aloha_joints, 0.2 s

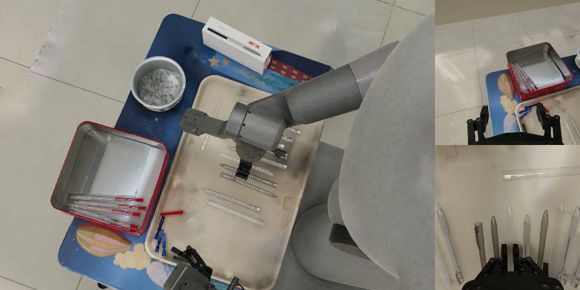R joints -6 6 -37 -83 72 49 -65, 216 -54 13, 0 0 -100, -2 -100 0, 7. L joints 58 21 1 -128 -11 12 3, 266 212 233, 82 -14 -55, -18 -98 -2, 70. Camera 182 208 1107, 9 -25 -96, -94 -35 0
[1.008, 0.360, 0.023, -2.234, -0.200, 0.215, 0.049, 1.00, -0.108, 0.096, -0.649, -1.452, 1.261, 0.850, -1.140, 0.10]

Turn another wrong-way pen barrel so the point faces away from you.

[1.008, 0.360, 0.023, -2.234, -0.200, 0.215, 0.049, 1.00, -0.096, 0.099, -0.660, -1.434, 1.260, 0.845, -1.134, 0.28]
